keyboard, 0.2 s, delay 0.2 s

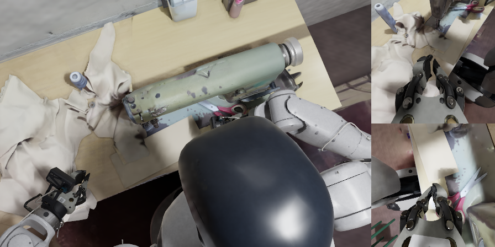R 95 1102 148, -69 70 -17, -14 10 98, 0. L -287 1044 21, 45 54 72, 85 0 -53, 0. Camera 1173, 0 99 17, 100 0 0

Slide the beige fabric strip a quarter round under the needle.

R> a11 f2 s4 i1 q1 L> d5 f4 s2
